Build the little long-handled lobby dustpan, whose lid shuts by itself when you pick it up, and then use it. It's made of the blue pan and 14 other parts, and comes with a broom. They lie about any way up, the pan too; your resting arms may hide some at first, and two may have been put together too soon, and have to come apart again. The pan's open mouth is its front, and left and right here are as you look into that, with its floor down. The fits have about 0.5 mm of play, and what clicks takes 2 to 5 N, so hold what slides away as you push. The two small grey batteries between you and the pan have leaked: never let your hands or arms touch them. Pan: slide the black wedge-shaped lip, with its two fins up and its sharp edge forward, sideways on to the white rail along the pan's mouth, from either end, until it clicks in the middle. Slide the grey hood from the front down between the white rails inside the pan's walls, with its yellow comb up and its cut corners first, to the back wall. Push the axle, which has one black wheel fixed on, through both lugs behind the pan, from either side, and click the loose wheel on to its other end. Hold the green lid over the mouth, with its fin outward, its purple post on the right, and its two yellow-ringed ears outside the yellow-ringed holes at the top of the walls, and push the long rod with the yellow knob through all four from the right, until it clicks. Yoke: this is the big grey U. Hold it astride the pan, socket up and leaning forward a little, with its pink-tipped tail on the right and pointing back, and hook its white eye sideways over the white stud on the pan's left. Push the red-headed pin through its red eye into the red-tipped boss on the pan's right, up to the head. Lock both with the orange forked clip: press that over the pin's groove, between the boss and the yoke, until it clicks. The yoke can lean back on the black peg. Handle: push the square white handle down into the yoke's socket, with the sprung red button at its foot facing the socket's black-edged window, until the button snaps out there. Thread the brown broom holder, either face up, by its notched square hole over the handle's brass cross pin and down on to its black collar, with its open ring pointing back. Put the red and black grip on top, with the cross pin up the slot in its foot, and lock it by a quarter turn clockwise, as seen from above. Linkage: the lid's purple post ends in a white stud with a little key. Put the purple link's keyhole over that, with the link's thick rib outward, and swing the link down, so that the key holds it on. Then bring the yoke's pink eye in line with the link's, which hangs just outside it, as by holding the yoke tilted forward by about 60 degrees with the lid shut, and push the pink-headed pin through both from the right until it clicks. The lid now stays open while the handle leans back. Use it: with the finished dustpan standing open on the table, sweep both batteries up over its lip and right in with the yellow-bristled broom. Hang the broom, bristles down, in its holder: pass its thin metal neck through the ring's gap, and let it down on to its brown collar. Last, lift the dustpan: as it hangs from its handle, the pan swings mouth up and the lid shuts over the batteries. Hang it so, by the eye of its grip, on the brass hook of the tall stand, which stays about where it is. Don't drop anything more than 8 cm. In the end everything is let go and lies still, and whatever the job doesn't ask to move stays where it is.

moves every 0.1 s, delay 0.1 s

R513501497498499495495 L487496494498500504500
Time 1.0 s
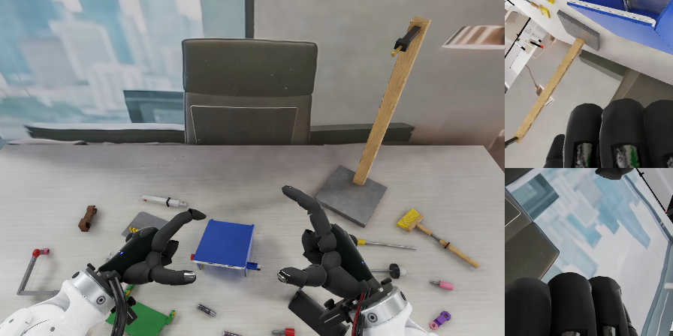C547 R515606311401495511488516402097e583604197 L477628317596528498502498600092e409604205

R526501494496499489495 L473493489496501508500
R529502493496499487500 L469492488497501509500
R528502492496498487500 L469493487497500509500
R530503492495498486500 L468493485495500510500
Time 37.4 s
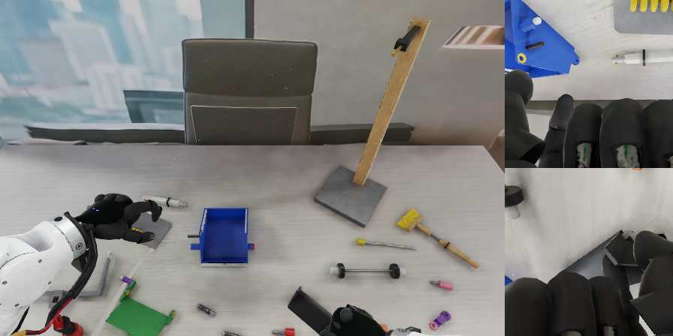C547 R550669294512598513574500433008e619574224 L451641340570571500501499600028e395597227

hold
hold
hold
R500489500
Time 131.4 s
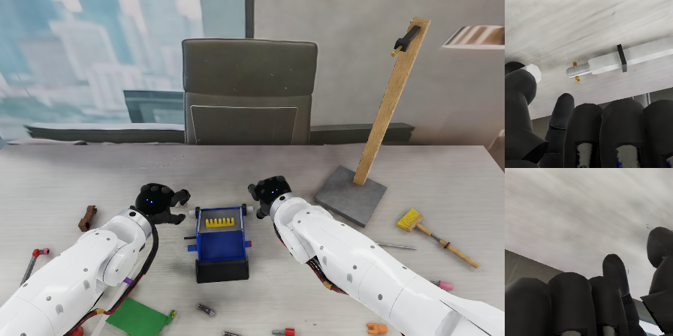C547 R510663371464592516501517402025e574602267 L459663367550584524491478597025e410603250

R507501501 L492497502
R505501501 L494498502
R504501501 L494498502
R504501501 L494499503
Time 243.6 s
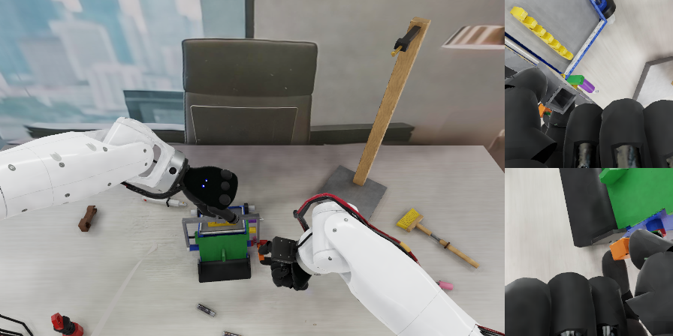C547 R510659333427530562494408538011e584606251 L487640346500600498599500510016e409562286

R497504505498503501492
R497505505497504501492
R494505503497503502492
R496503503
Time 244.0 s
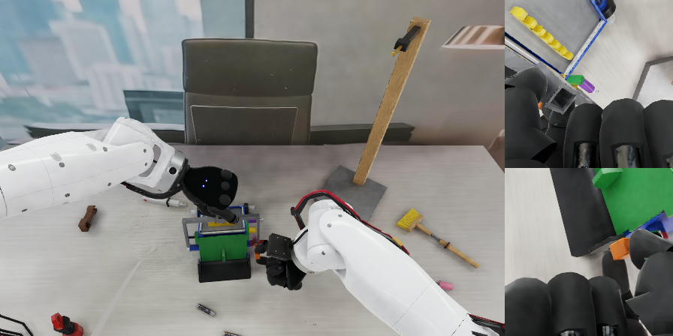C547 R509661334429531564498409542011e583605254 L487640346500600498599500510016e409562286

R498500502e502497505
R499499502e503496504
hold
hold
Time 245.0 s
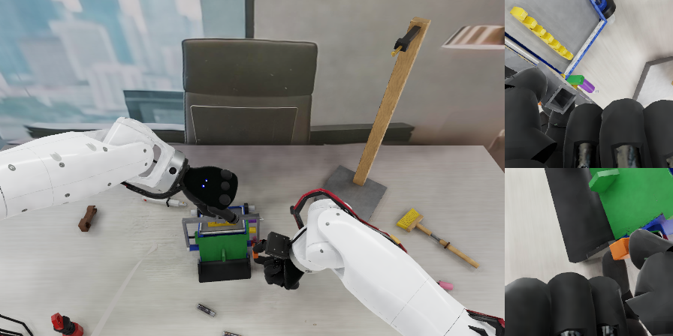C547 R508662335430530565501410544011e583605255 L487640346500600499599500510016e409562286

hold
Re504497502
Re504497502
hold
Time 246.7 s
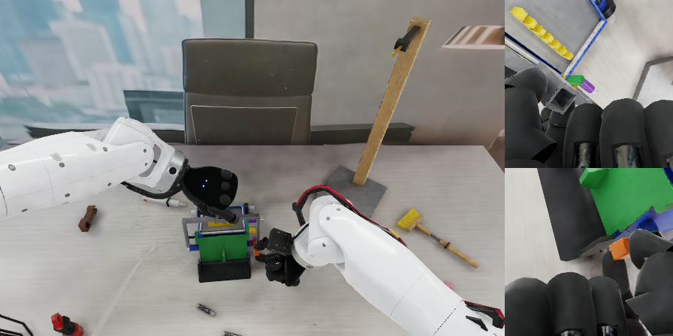C547 R508663337429530564503411545011e583603257 L487640346500600499599500510016e409562286

R501501503
hold
hold
hold
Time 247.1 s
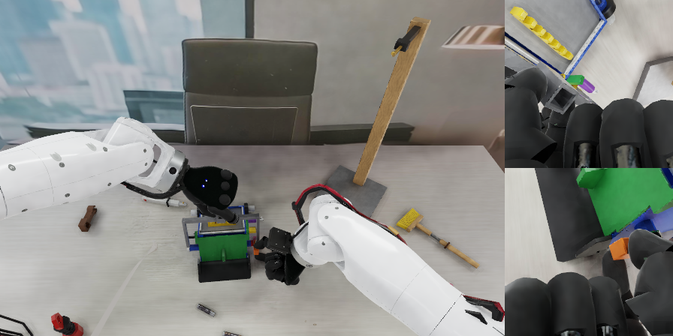C547 R508663338429530564503411545011e584602259 L487640346500600499599500510016e409562286

R500501503
R500502504
R500502504
R500502504
R500502505499500499492
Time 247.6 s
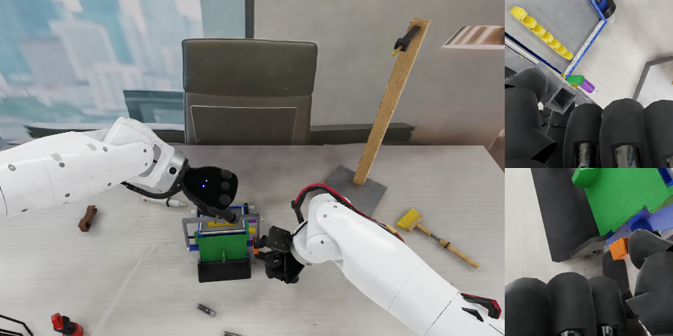C547 R508664339429530564503411545011e583602259 L487640346500600499599500510016e409562287

R500500500500500500492
R500500500
R500500498
R500499497
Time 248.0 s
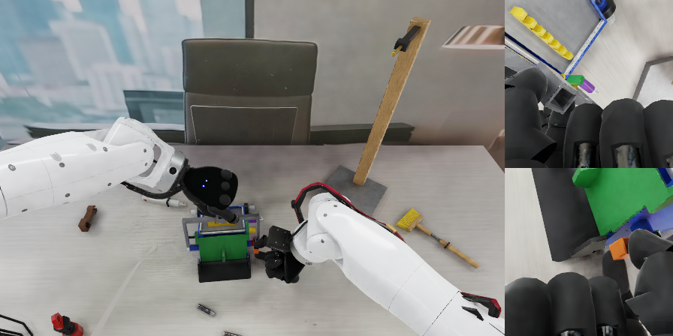C547 R508664339429530564502411545011e583602260 L487640346500600499599500510016e409562287

R500499497
hold
hold
hold
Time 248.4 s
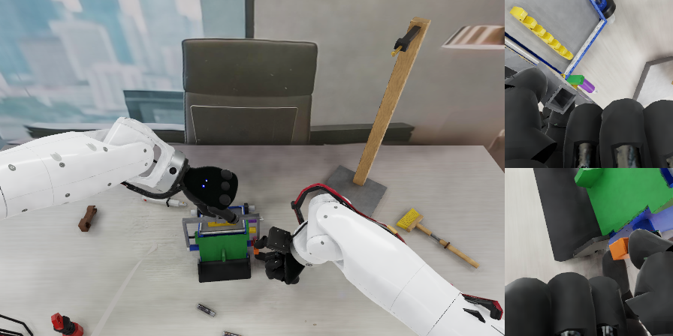C547 R508663339429530564502411545011e583602259 L487640346500600499599500510016e409562287

hold
R499499500497500498493
R499499500494499497493
R499499500494499496493
R499499501495499496493
R499499500495499496493
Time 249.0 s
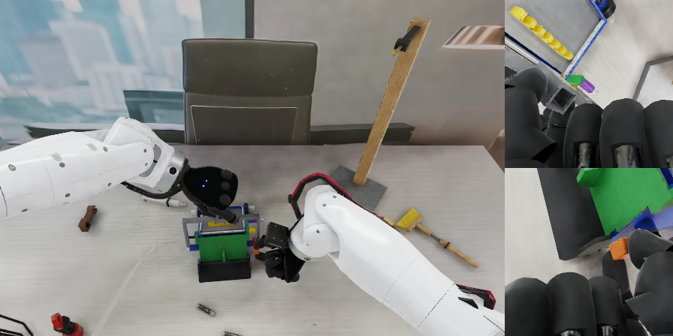C547 R508663338431538561499414552011e581601262 L487640346500600499599500510016e409562287

R499499500494499496493e500488517
R498500500496499498493e502489514
hold
hold
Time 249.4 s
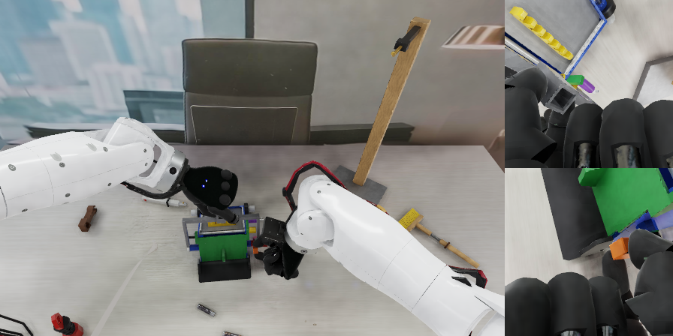C547 R508662338432544558495418557011e581599267 L487640346500600499599500510016e409562287

hold
hold
R500501500
R500502501
R500502502
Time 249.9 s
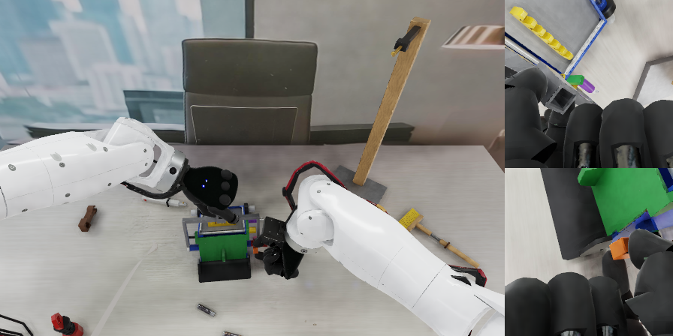C547 R508663339432544558495418557011e581598267 L487640346500600499599500510016e409562287

R500502502e504492507
R500502502e505491508
R501501502
R500502502
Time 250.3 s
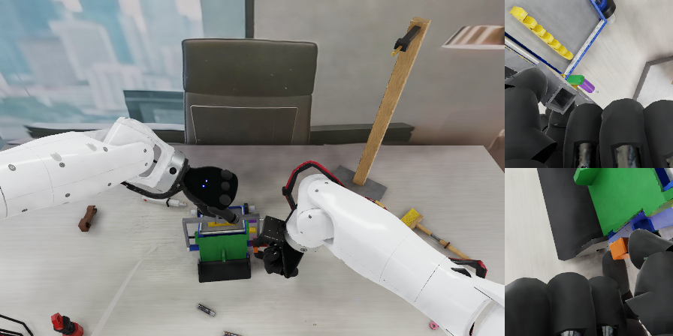C547 R508663339431544558495418557011e581596269 L487640346500600499599500510016e409562287

R500502502500499500493
R500502502
R500503503
R500502502e502495505
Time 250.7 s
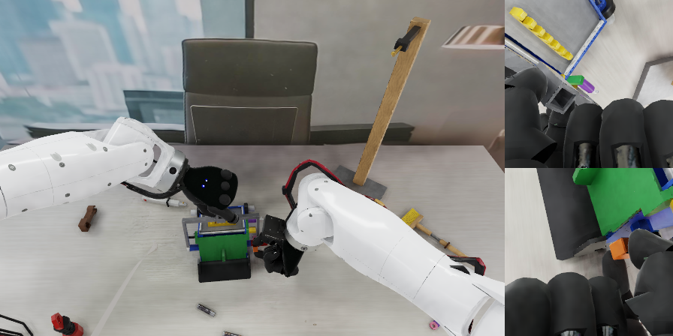C547 R508663340430544557495418557011e581596270 L487640346500600499599500510016e409562287

R501502501e502495504
R502502501
R501502500
R501502500
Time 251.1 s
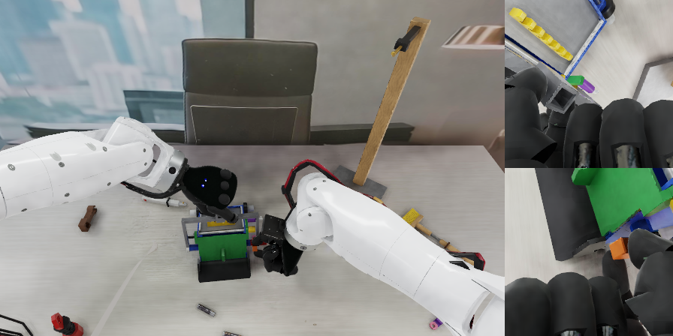C547 R508663340430544557495418557011e581595271 L487640346500600499599500510016e409562287

R502502500
R502502500
R501502500
hold
R501502500
R502502500
R502502500
R501502500
R501502501
R501503501500499499493
R501503502
R501503502
R501503502499499499493
R501504502e500494507
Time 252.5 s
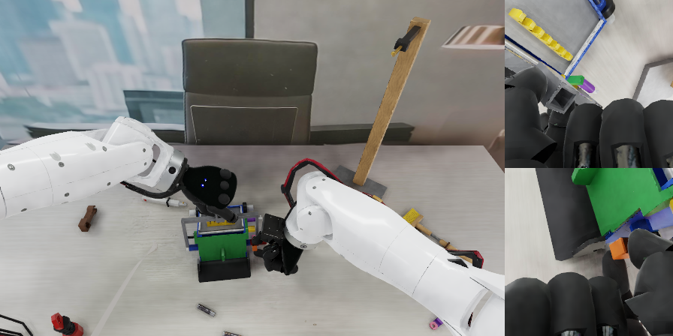C547 R507664341429544555494418557010e581594272 L486640346500600499599500511016e409562286

R501504502e501495505 L501500498
R502503501 L502500498
R500500500500500500493 L502500498
R500500500 L502500498
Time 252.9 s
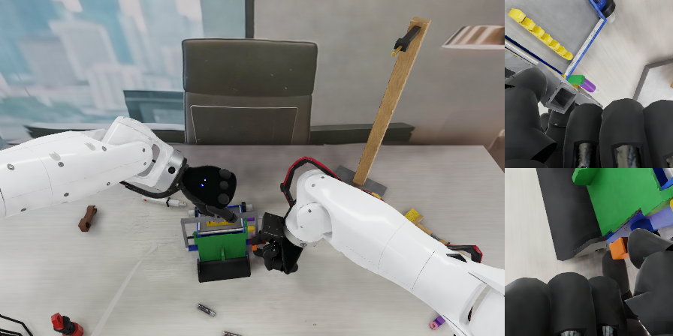C547 R507663341429544555493418558010e581593273 L486640347500600499599501511016e409562286

L502500498
L502500498
L502500498
R500499499500500500514 L502500498
R500498498500500500508 L502500498
R500499498500500500509 L502500498
R501499500500500500505 L502500498
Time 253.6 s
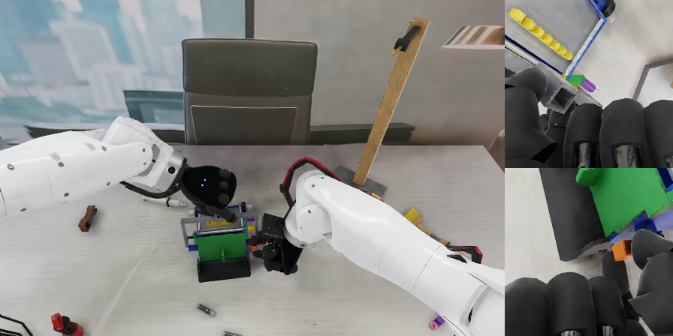C547 R507663340429545554493419558014e581593273 L486640346500600499599501511016e409562286

L502500498
L502500498
L502500498
L502500498
R505497499 L502500498
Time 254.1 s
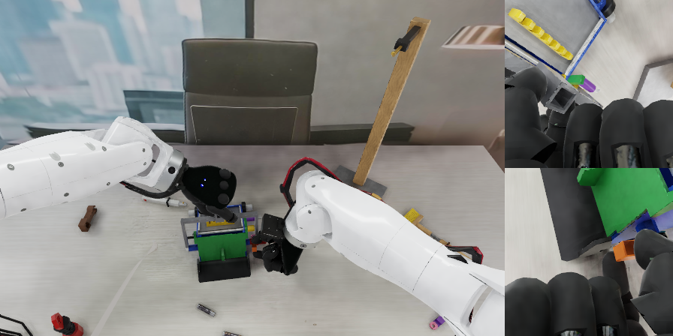C547 R507663340429545554493419558016e582593272 L486640346500600499599501511016e409562286

R509494497 L502500498
R517489490 L502500498
R523485484 L502500498
R518490490e522490493 L502500498
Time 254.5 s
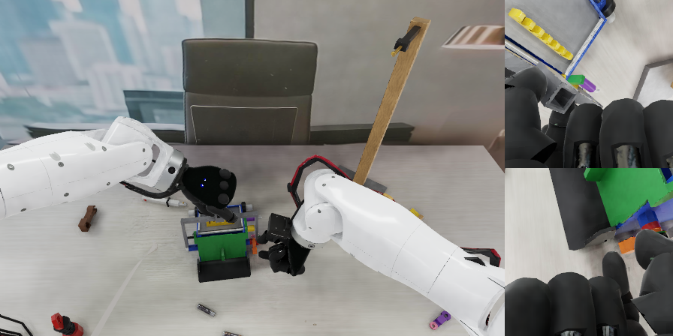C547 R511660337428544554493419558017e586592271 L486640346500600499599501511016e409562286

R508497497e510492499 L502500498
L502500498
L502500498
L502500498
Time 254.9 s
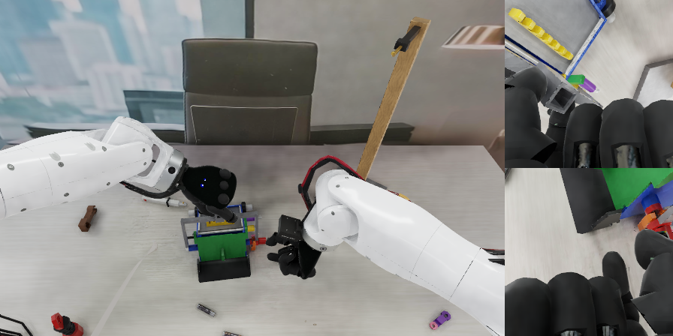C547 R515658336429545554493419558017e591590269 L486640346500600499599501511016e409562286

L502500498
L502500498
L502500499
L502500499
L502500498
L502500498
L502500499
L502500499
R500488500500500500505 L502500498
R500475500500500500505 L502500498
R501468502501500500506 L502500499
R502468503501501500505 L502500499
R502481503e508486505 L502500499
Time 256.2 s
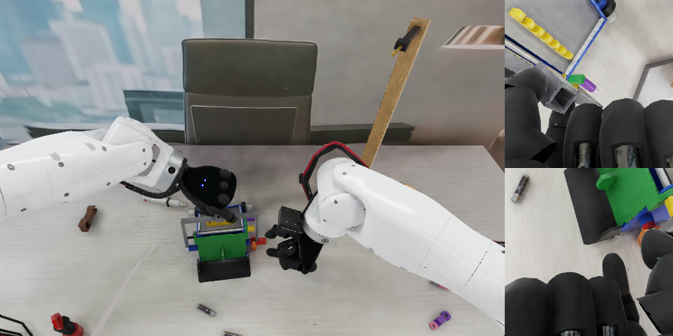C547 R514649335429545554493419559023e593587270 L486640346500600499599501511016e409562286

R502493503e505490504 L502500498
R503499501 L502500498
R502500501 L502500499
L502500499
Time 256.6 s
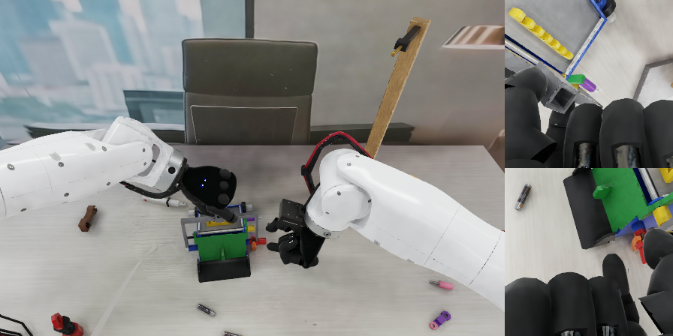C547 R515646336429544555494419558024e595584271 L486640346500600499599501511016e409562286

L502500499
L502500499
L502500498
L502500498
L502500499
L502500499
L502500499
L502500499
R501501500e500500500 L502500498
R504502502501500498500e501500500 L502500498
R509504505503501496500e501499499 L502500499
R514506508504502495500e503499498 L502500499
R518507510504503494500e504499498 L502500499
R523508512505504493500e504498498 L502500499
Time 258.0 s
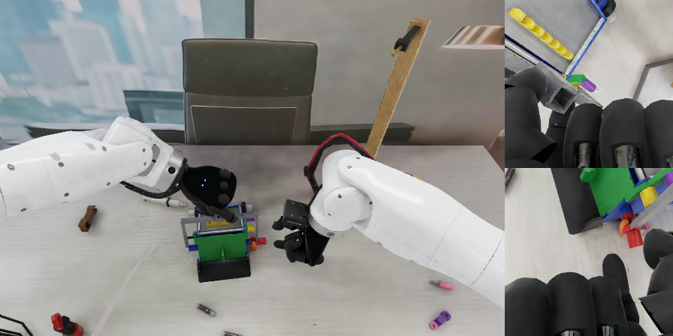C547 R519648339433546558490417554024e595584271 L486640346500600499599501511016e409562286

R528509514506504491500e505498497 L502500498
R533509516507505490500e506497496 L502500498
R537508518508505489500e506497496 L502500499
R542507519509505487500e507497495 L502500499
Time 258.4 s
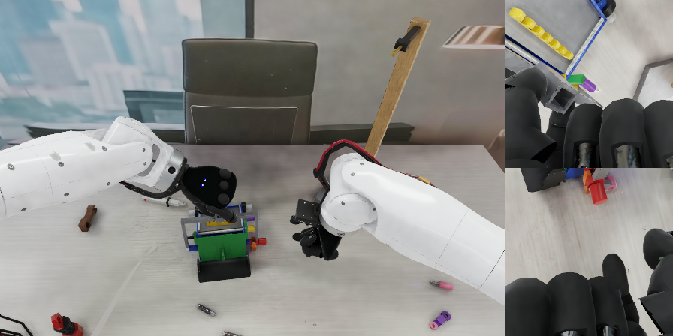C547 R531651345443548566481414547024e597583270 L486640346500600499599501511016e409562286

R545505520510505486500e508496495 L502500499
R548503520511505486500e508496494 L502500499
R551500521513505485500e509496493 L502500498
R554497520513505484500e509495493 L502500498
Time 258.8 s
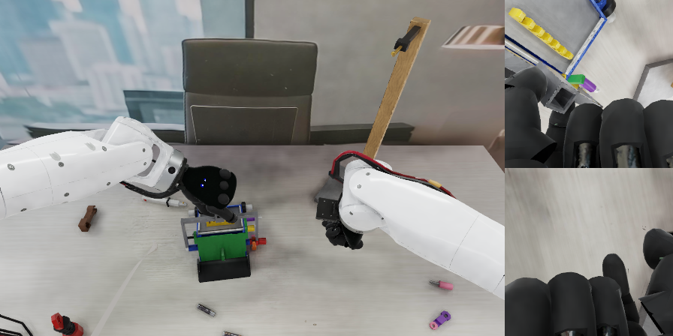C547 R550652355458546578465412533024e600581268 L486640346500600499599501511016e409562286

R554494518513504483500e509495493 L502500499
R555489519514503482500e509495493 L502500499
R554484518515502482500e510494492 L502500499
R553480517515501482500e510494492 L502500499
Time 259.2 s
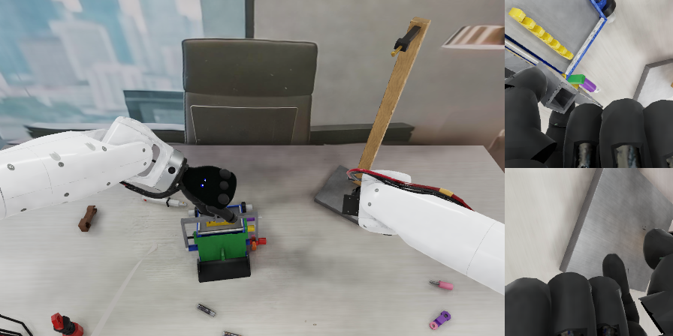C547 R573648364473536589445418516024e604579265 L486640346500600499599501511016e409562286

R552475515516500481500e510494491 L502500498
R549471514516499480500e510494491 L502500498
R544470511515497480500e510493491 L502500499
R538467509516496480500e510493491 L502500499
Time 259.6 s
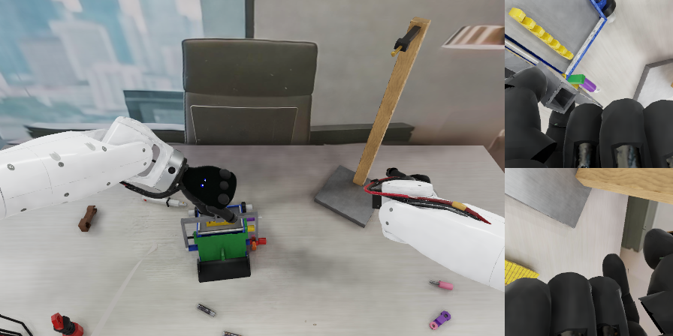C547 R593636372479520596423436497024e608577262 L486640346500600499599501511016e409562286

R533465507516494479500e510493490 L502500499
R527465505514492479500e509492490 L502500499
R522466501513492479500e509492490 L502500498
R515466499513490478500e509492490 L502500498
